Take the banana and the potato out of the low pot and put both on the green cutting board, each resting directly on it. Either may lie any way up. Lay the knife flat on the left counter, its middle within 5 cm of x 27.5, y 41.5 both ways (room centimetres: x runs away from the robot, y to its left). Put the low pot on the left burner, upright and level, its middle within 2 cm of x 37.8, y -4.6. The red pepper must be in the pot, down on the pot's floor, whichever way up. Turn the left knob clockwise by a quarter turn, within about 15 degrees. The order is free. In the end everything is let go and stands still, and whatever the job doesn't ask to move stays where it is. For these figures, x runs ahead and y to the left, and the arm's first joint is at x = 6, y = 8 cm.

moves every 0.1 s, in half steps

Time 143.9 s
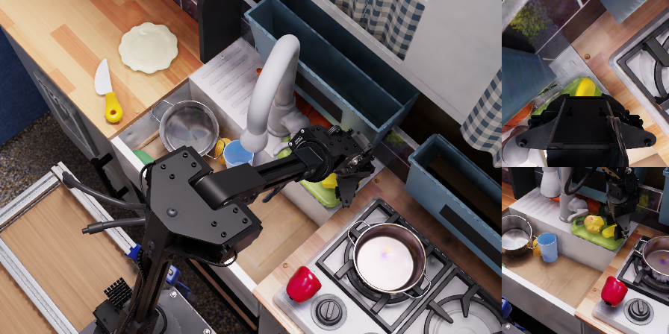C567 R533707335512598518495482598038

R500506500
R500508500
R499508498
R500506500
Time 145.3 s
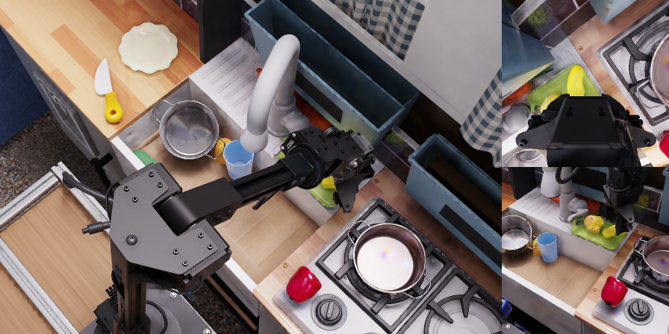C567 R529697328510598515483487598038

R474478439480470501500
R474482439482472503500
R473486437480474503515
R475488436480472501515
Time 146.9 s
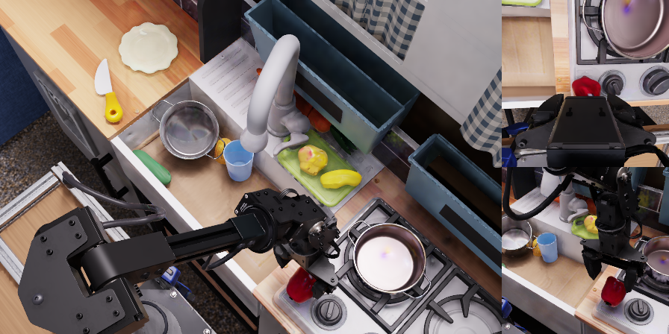C567 R516696297506599486431514571052

R497510490
R495514489496500501500
R495514489495502503500
R497510490
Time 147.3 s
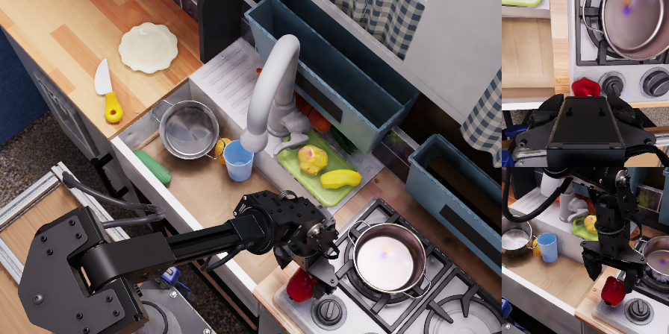C567 R516697297507599486431515571052

R497506490
R496504491
R496504491
R496504491
R497502490
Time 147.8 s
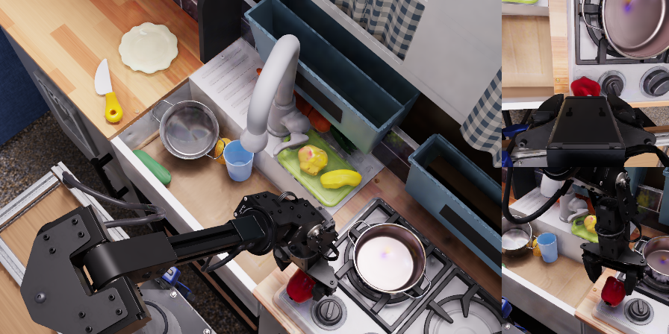C567 R516697297507599485431515571052

R498502494
R499502496
hold
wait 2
R500514500
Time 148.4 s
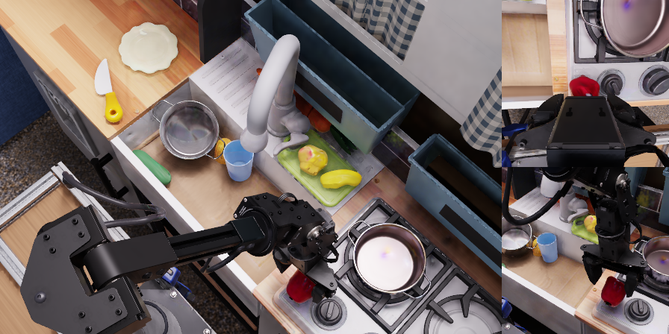C567 R516698296507599485431516571052

R501530498
R499528496
R499518496
R499508498500500500495
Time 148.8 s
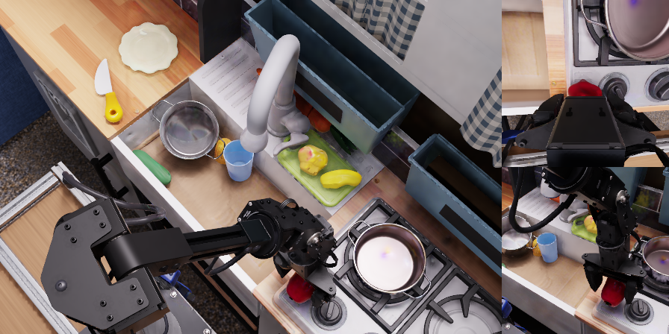C567 R517702296507599485431516571051

R500502500500500500495
R500500500500498500490
R500500500500498500490
R500500500500500500490
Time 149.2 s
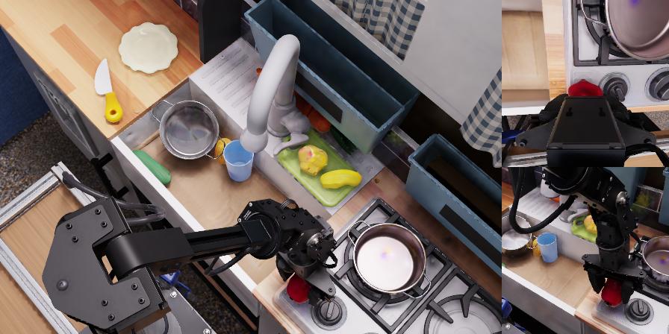C567 R516703296507599484431516571041

R501500502500500500490
R500500500500500500495
R500500500500500500495
R505482505501500498495
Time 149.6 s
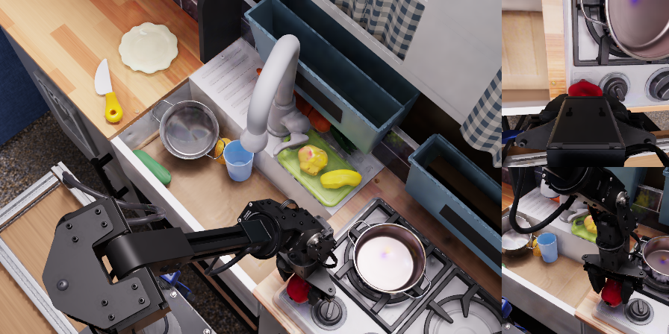C567 R516703296507599484431516571040

R511466510505500495505
R513452509505500497500
R510444508
R520442511505502495500
